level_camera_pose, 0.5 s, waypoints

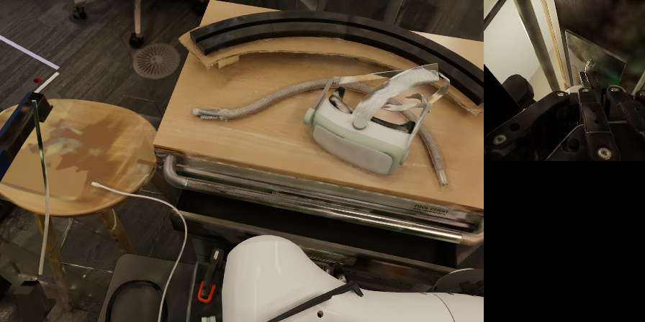R 202 979 330, -44 -62 65, -1 73 68, 8. Camera 794, 0 85 52, 100 0 0
R551745332456438565499573568008

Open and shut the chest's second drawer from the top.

R554745346457442569499577564000
